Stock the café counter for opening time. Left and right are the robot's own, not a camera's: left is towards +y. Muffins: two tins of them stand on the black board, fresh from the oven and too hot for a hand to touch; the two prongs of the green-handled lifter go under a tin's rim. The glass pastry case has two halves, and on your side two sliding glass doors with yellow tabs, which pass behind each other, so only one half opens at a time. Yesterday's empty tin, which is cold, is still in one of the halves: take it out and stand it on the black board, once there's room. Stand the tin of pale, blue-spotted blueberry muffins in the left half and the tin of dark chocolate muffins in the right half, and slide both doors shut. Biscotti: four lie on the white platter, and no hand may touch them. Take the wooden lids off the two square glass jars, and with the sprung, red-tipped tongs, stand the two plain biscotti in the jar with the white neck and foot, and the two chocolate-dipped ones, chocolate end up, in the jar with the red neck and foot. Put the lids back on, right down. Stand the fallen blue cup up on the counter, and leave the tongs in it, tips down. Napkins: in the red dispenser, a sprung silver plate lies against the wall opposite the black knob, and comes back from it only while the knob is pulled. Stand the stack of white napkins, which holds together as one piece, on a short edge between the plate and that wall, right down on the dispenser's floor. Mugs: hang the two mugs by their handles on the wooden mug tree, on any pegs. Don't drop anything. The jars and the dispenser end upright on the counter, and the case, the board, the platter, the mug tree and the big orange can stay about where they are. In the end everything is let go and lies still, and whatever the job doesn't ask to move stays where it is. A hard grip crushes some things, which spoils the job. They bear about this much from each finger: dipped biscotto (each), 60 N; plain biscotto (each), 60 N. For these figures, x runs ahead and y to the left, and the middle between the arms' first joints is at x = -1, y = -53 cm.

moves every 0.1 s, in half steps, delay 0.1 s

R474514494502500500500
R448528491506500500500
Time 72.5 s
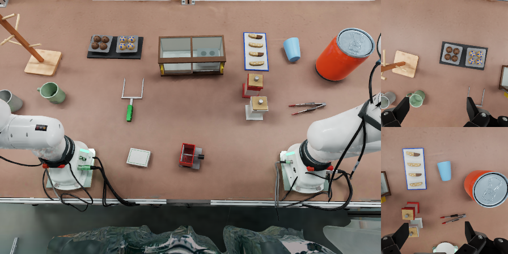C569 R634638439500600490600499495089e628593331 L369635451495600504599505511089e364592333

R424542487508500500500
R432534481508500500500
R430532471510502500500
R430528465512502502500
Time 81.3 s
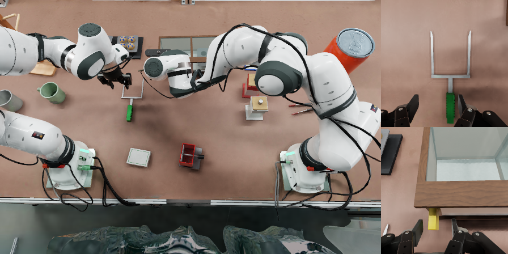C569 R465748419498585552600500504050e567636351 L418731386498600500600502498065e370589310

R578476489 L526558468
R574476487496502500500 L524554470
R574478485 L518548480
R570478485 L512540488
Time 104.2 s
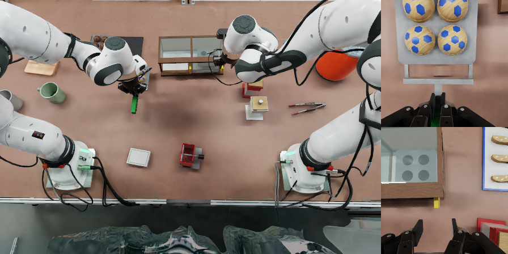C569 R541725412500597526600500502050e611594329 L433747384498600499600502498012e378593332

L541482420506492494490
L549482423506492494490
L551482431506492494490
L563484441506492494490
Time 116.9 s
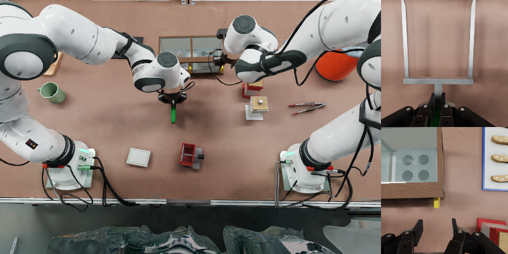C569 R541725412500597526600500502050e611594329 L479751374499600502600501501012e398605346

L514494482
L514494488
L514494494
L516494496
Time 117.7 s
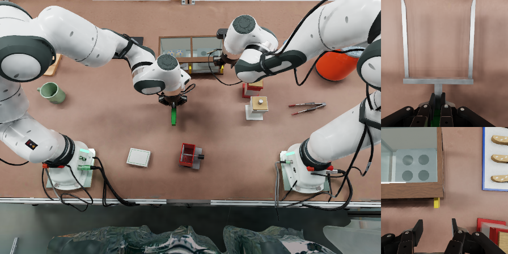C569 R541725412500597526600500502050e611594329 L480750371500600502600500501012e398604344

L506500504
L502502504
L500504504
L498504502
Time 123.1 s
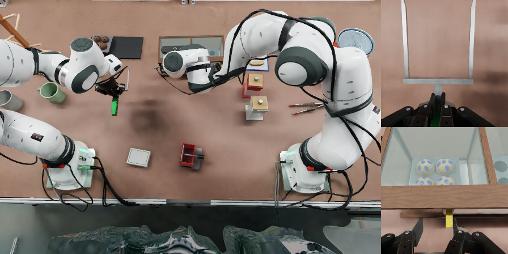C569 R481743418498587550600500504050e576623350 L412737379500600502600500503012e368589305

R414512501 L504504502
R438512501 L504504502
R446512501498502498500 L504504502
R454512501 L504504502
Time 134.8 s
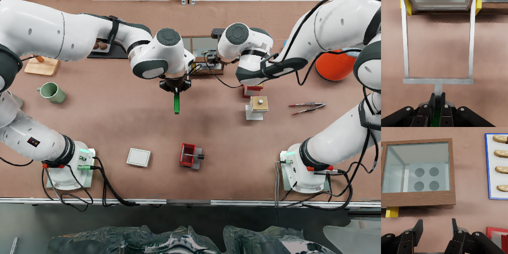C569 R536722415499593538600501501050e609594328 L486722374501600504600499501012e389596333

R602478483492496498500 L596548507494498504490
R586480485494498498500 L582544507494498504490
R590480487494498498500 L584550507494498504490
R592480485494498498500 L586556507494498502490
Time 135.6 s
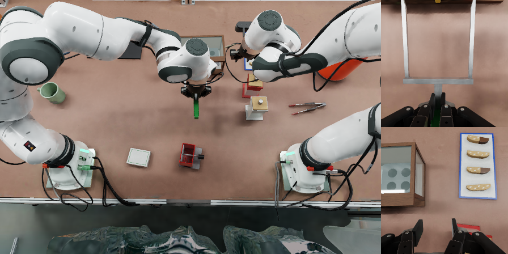C569 R560716415499595532600501501050e619590316 L507732372502600503600498501012e404609345

R600478483492496498500 L582574511496498504490
R586480483492498498500 L570566509496498504490
R588480481492498498500 L564568515496498504490
R582480479492498498500 L554566521496496504490
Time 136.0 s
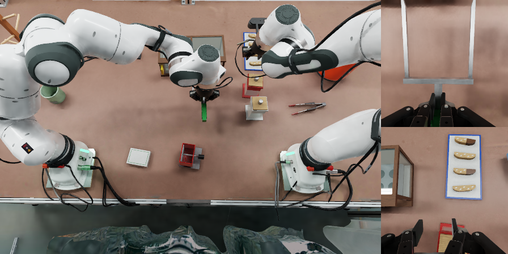C569 R573713416499595530600501501050e624589310 L517741372501600503600499500012e413618348

R580482479490496498500 L548562527496496502490
R574484479492496498500 L542558525
R560486479492496498500 L536550524
R538492480494496498500 L526544528
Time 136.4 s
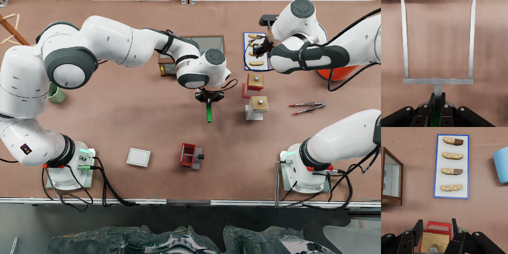C569 R582711416500596528600500501050e627589307 L522746374501600502600499501012e417624350

R522496478494496500500 L518538530
R512498480494496500500 L510534532
R510500480494496500500 L508532532
R510500480496496500500 L506530530
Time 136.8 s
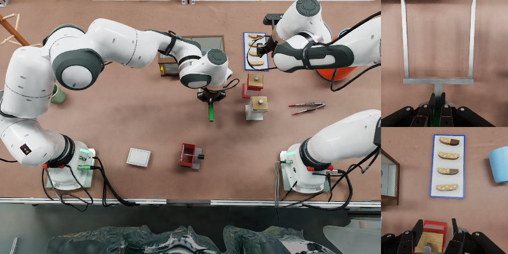C569 R585710416500596528600500501050e629589305 L524749376502600502600498502012e419627352

R508500482 L506530528
R508498484 L506530528
R506498488 L504530524
R504496494 L504528520
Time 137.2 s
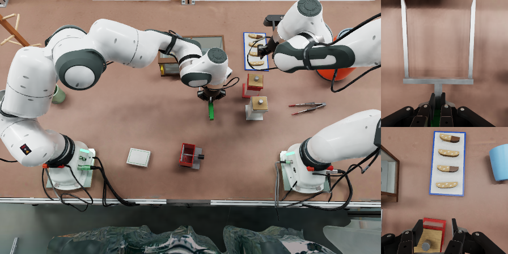C569 R586710414499597526600500503050e629589303 L524751379502600503600498503012e420629352

L504524516
L504522514
L504520512
R500504502 L502520512
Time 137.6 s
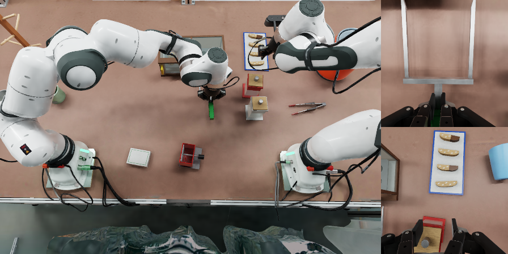C569 R586710413499597526600500503050e630589302 L525751380501600502600499503012e420630353

R500504502 L504520510
R498502502 L504516508
R498502504 L504508504
R498502504
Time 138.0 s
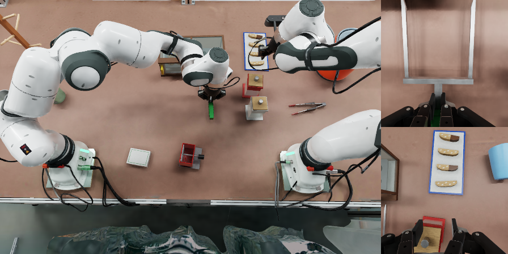C569 R586710413499597526600500503050e630589302 L525754381500600501600500502012e422632354

R498502504 L500494498
R498502504 L498492496
R498502504 L496494496
R498502504 L494496496
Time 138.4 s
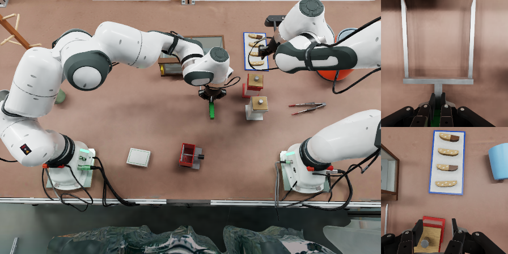C569 R586710413499597526600500503050e630589302 L526754381500600501600500502012e422634354

R498502504 L494496498
R498502504 L494498498
R498502504 L494498498
R498502504 L494498498
R498502504 L494498498
R498502504 L494498498
R498502504 L494498498
R498502504 L494498498
R498502504 L496498498
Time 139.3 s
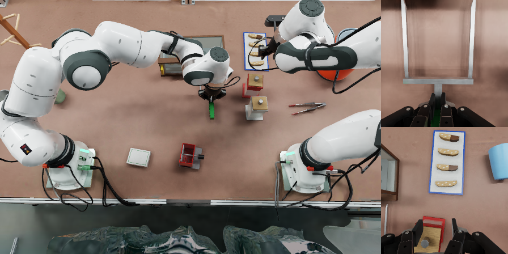C569 R586710413499597526600500503050e630589302 L525754381500600501600500502012e422633354

R498502504
hold
hold
hold
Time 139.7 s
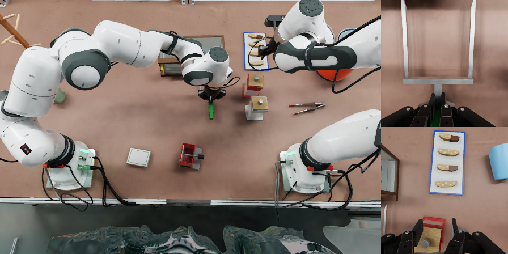C569 R586710414499597526600500503050e630589303 L525754381500600501600500501012e421633354

hold
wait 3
L502502514
L502504526
L502504538
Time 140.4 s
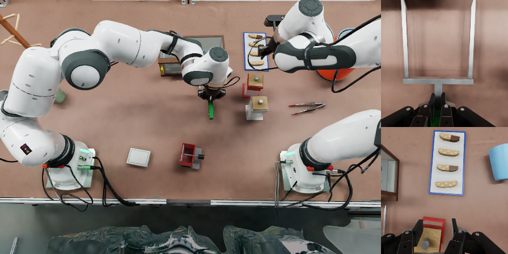C569 R586710414499597526600500503050e629589303 L524754382500600501600500502012e421633355

L505504544
L509504546
L513506546
L516506532
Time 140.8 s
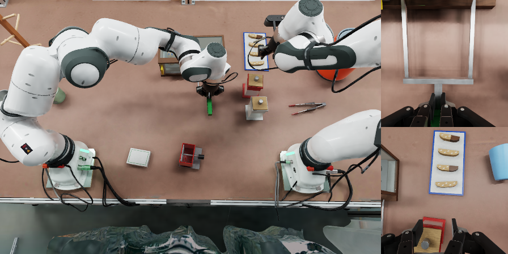C569 R586710414499597526600500503050e629589303 L523753387500600501600500503012e420633356

L518510520
L518512510
L516512506
L516512506
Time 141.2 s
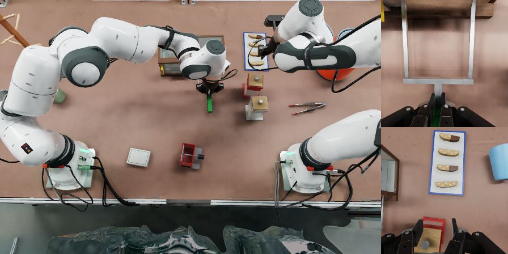C569 R586710414499597526600500503050e629589303 L523753389501600502600499503012e420634357

L516510506
L516508504
L518504504
L514498502
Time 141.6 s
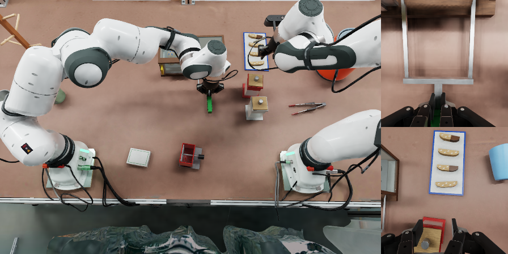C569 R586710414499597526600500503050e629589303 L524755390500600501600500502012e421635357

L508494500
L502494512
L496496524
L494498536
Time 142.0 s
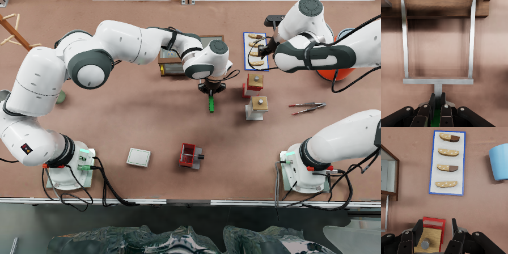C569 R586710414499597526600500503050e629589303 L525754391500600501600500501012e422637357

L495502542
L497504544
L497504542
L497504544
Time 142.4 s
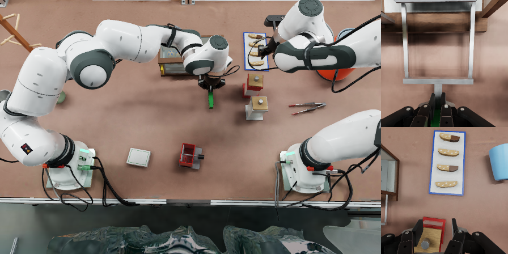C569 R586710414499597526600500503050e629589303 L525754397500600502600500501012e422639358

L497504546
L497502548
L499502550
L498502536494496498490
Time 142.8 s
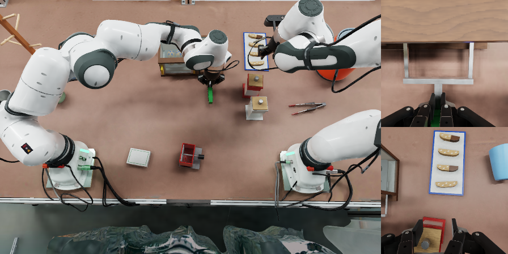C569 R586710414499597526600500503050e629589303 L525754404499600503600501501012e422642360

L500502534494496498490
L500502530
L500502530
L500502522
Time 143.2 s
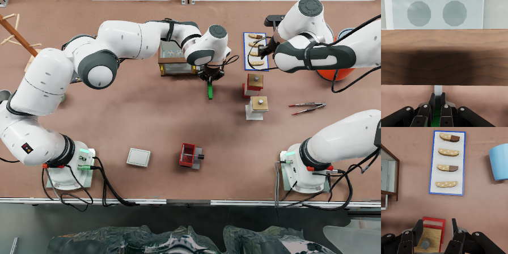C569 R586710414499597526600500503050e629589303 L525754410499600502600501502012e423646361

L500502520
L498502518
L498500520
L498500520
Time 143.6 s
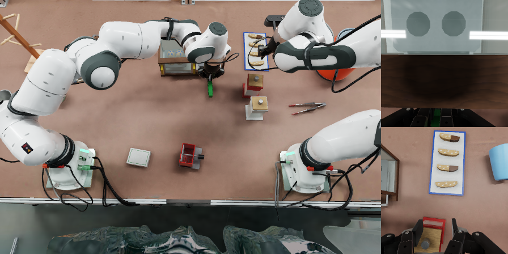C569 R586710414499597526600500503050e629589303 L525754412499600502600501502012e423648362

L498500522
L498502518
L498502512
L498502506
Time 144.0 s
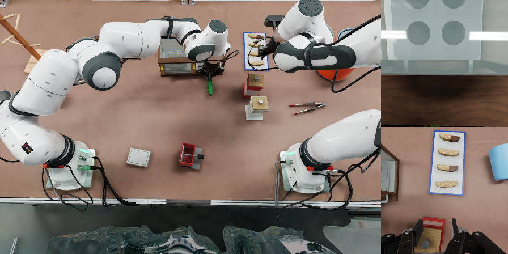C569 R586710414499597526600500503050e629589303 L525754415499600502600501502012e423650362

hold
hold
hold
L498500502
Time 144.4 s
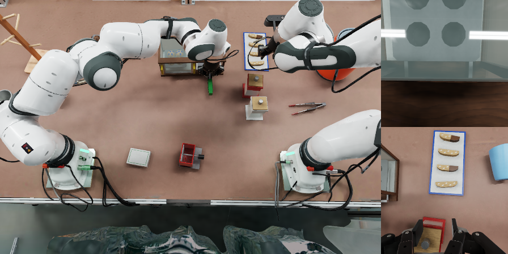C569 R586710414499597526600500503050e629589303 L525755415500600501600500502012e423650362

L498500502
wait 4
L500486498502502500490
L500472498
L500462498504500500490
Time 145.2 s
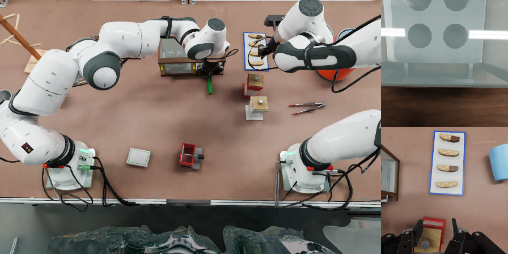C569 R586710414499597526600500503050e629589303 L524754416500600500600500502012e423650363

L498452496
L496458486
L492470478
L490480468
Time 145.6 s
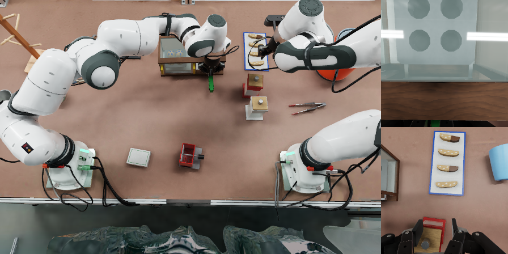C569 R586710414499597526600500503050e629589303 L526750417502600501600498502012e423648362

L488486472
L488488476
L488488484
L488488486
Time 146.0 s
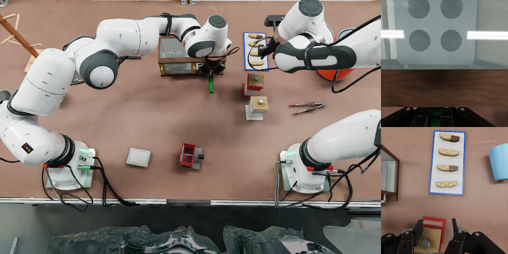C569 R586710414499597526600500503050e629589303 L526749415501600501600499501012e423647362

L490488488
L490488488
L490488490
L492492492
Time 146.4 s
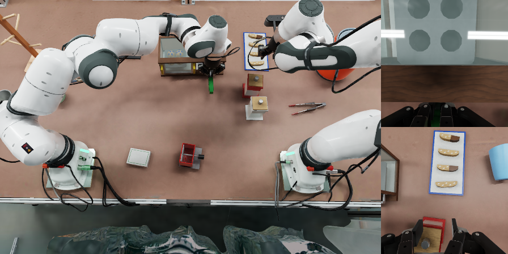C569 R586710414499597526600500503050e629589303 L525749414500600501600500502012e422646362

L494496496
L496500502
L498504506
L500506508
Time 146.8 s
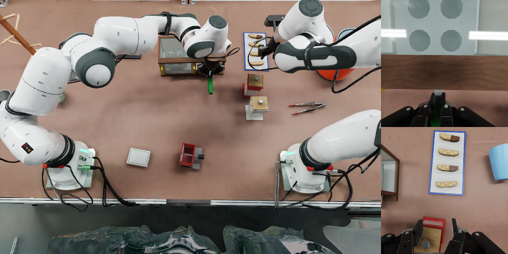C569 R586710414499597526600500503050e629589303 L524747412499600501600500503012e422643361

L502504506
L504502504
L504502502
L504502502
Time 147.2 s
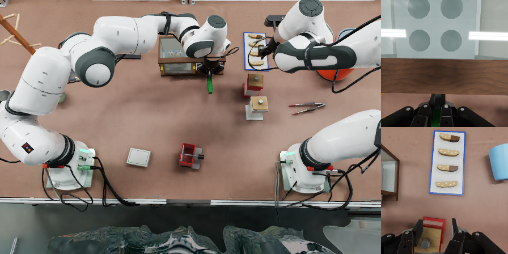C569 R586710414499597526600500503050e629589303 L524748413500600501600500503012e422643361

L504502502
L504502502
L504502502
L504502502
L504502502
L504502502
L504502502
L504502502
L504502502
L504502502
L506500494
L506498484
L506498470
L503496458
L497496444
L491496434
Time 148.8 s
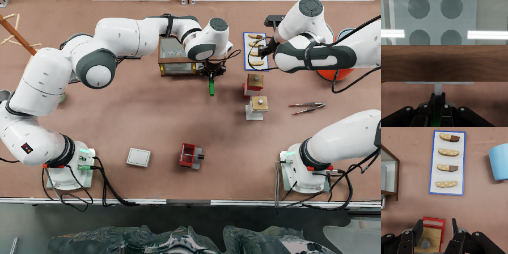C569 R586710414499597526600500503050e629589303 L526748409501600501600499501012e422643360

L485492422
L479488412
L477484404
L477482400
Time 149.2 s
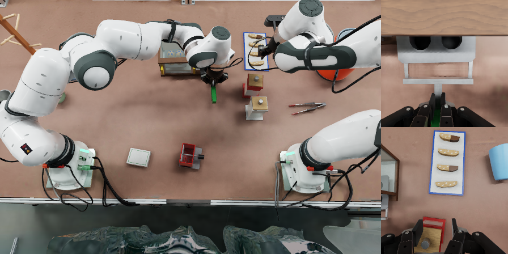C569 R586710414499597526600500503050e629589303 L528749399501600501600499502012e423640358

L475482398
L477482398
L473484400
L469486404
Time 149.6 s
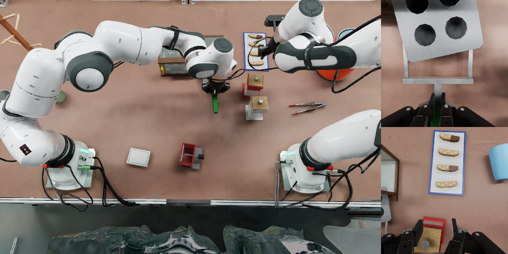C569 R586710414499597526600500503050e629589303 L530749383501600500600499501012e423634353

L453486411
L435486417
L407484441
L382482465504498504490
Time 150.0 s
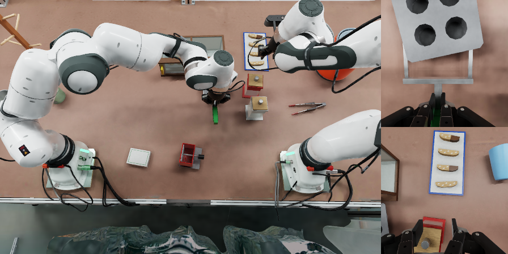C569 R586710414499597526600500503050e629589303 L528749371501600500600499501012e422629350

L372482484
L362480492
L360480492502498502490
L366480488
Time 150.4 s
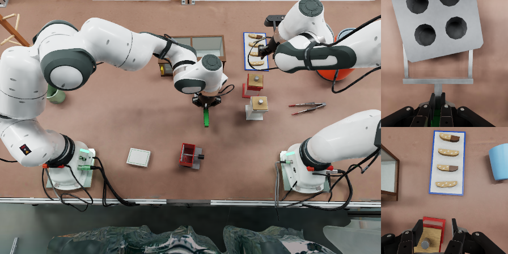C569 R586710414499597526600500503050e629589303 L516748369501600501600499500012e416620348

L364480484
L362482482
L368482480500502502490
L366482480
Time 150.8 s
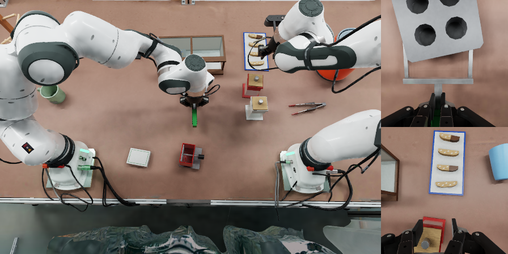C569 R586710414499597526600500503050e629589303 L501748368501600502600499500012e407611346

L364480480
L370480480
L366480480
L364480480500500502490
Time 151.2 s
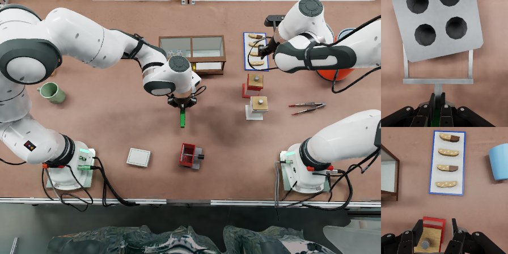C569 R586710414499597526600500503050e629589303 L487747367500600502600500498012e399605343

L370480480
L366480480
L366480482
L370482484
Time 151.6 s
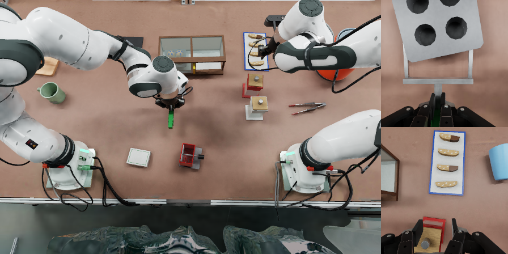C569 R586710414499597526600500503050e629589303 L474746366500600501600500497012e393600338

L366482488
L364484492502498500490
L368484494
L368484508
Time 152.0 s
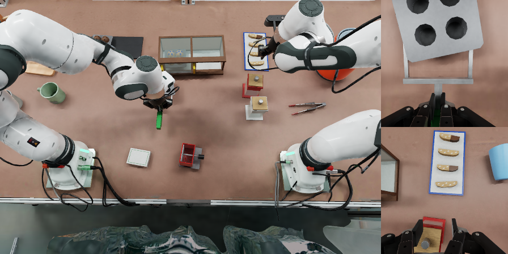C569 R586710414499597526600500503050e629589303 L462745365501600500600500496012e387596332

L368484522
L378486527
L387488545504496502490
L395490557
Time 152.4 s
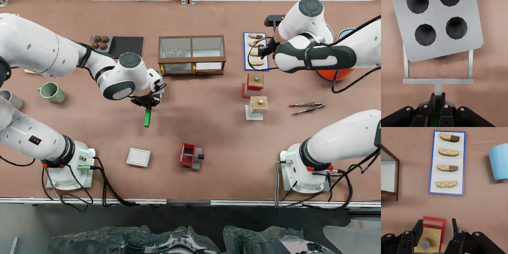C569 R586710414499597526600500503050e629589303 L447744369500600500600500495012e381593327

L405490561
L415492567
L421494571
L431494569
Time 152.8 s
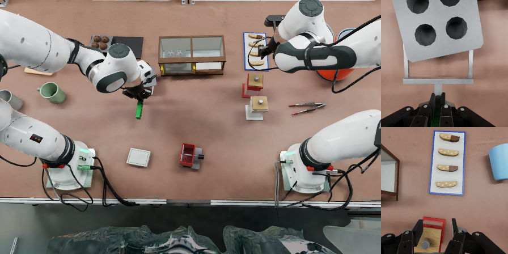C569 R586710414499597526600500503050e629589303 L437744380500600501600500495012e379592327

L437494577
L441496581
L445500577
L445506579
